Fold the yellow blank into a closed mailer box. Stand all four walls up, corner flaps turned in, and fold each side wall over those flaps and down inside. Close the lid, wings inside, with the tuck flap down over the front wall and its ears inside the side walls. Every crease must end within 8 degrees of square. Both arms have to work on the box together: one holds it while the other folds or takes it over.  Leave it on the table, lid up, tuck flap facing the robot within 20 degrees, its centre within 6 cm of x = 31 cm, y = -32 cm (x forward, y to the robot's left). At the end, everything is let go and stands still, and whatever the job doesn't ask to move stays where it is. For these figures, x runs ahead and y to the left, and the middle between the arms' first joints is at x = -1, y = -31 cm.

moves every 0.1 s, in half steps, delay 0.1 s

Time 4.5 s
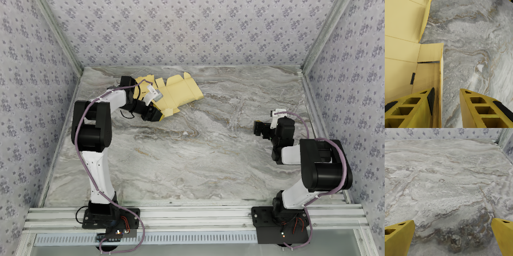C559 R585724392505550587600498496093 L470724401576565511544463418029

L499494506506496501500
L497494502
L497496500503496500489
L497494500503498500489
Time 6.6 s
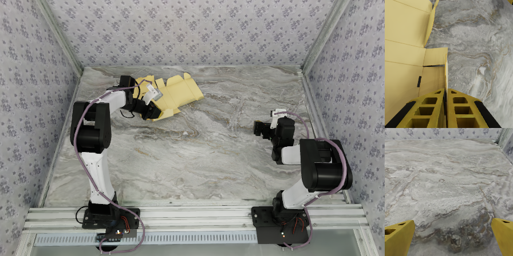C559 R585724392505550587600498496093 L470723402575564514545465418001

L533500484500482500499
L541488490506478501499
L546482500510472500499
L547480504512468498499
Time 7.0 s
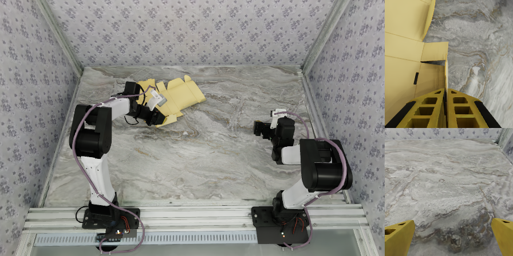C559 R585724392505550587600498496093 L476725395573566517552462423001

L549482507512464498499
L551482510510460497499
L556480509512458496499
L556478509513454497499
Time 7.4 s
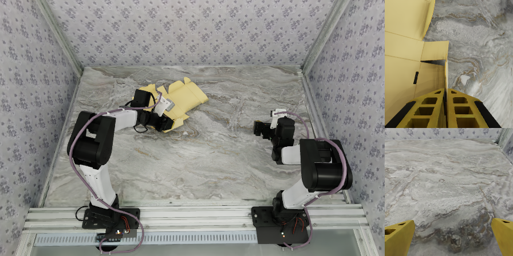C559 R585724392505550587600498496093 L483726390569568525561463430001

L559474510513452497499
L559472510515450496499
L557474511513448494499
L554474511513446494499
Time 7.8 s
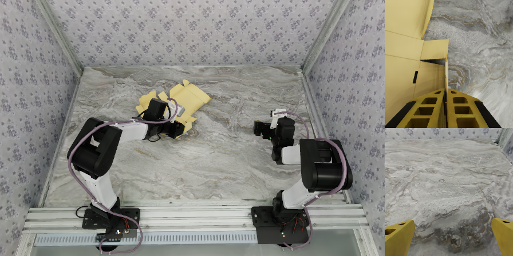C559 R585724392505550587600498496093 L494726385562569537573465441001

L554472511513444494499
L555472508513444494499
L552474505513444494499
L551474506515442493499
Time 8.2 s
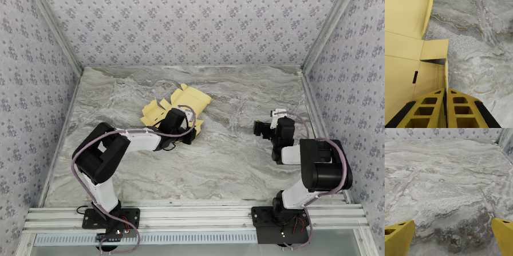C559 R585724392505550587600498496093 L506726378552570549585468458001

L550472511514442492499
L554472513514442492499
L554478516512444493499
L546494510509446498499
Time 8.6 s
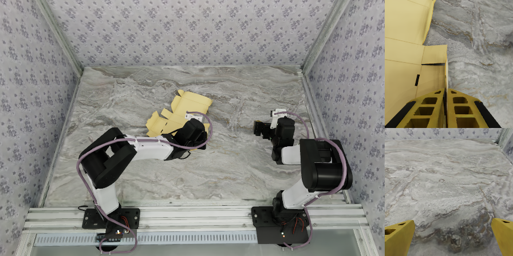C559 R585724392505550587600498496093 L517722374542566562591466474001

L537506504506448501499
L532508502504450502499
L530508502504452502499
L527508502505456503499
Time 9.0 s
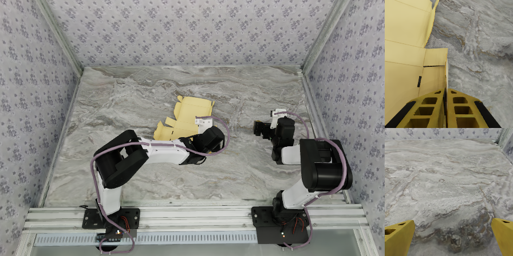C559 R585724392505550587600498496093 L524722371532566568593466488001

L521510504505460503499
L515512503507462505499
L502510509507470499499
L492510512506476495499
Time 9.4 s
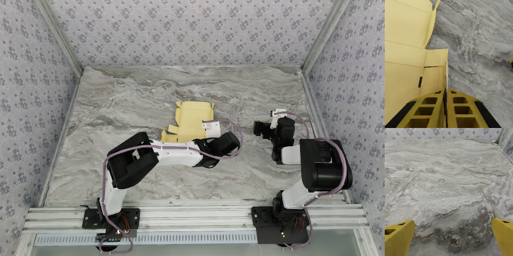C559 R585724392505550587600498496093 L530721369523566571594465502001

L482508516507482489499
L481508518507484487499
L482506516507486489499
L494492518508490488499
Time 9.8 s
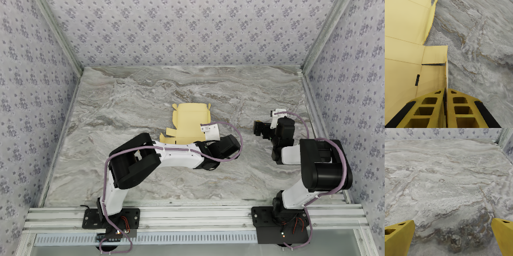C559 R585724392505550587600498496093 L529724368521566572593463507001

L501480520510492490499
L501480520510492490499
L501480520509492493529
L501480520509492493529
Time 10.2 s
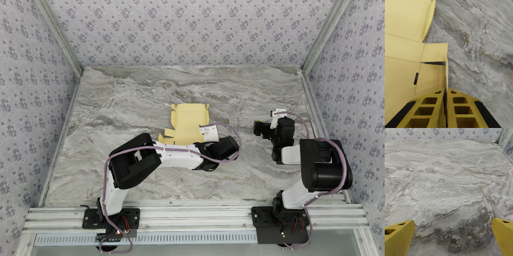C559 R585724392505550587600498496093 L528725368522566572592462508005

L499482518509492493520
L497486515506494495500
L494490512506494498500
L495494507
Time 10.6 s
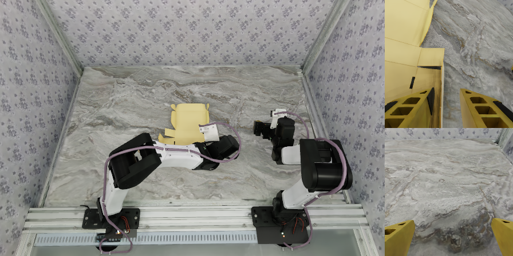C559 R585724392505550587600498496093 L529723370522563575590458509029

R481464477490496503485 L489472473
R464428452478492507485 L482450438
R445414447473492508477 L457448437498500501505
R428426455472490510485 L440460443498500504505
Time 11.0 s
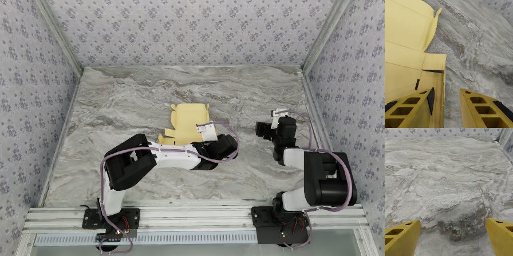C559 R582712388502551586600499498072 L527715366523560577588454510031

R425480447459492510492 L422486463497498510500
R452520446455498505500 L436510474496498514500
R453512450461502503485 L434516478496500514500
R446490461470502504485 L427516479496498511500
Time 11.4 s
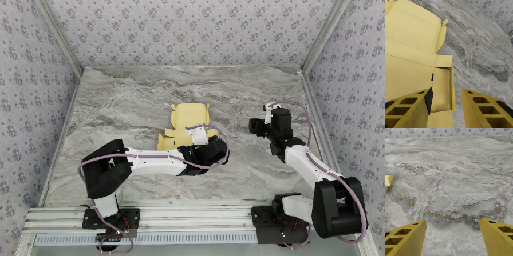C559 R570710382494564576600504505058 L517711362522559578588454510034

R430470466474500506491 L413514477496498511500
R450472476482504504500 L436506484498498507500
R452482475480506503484 L440506486498498507508
R446494471476506501485 L434514484498498507508
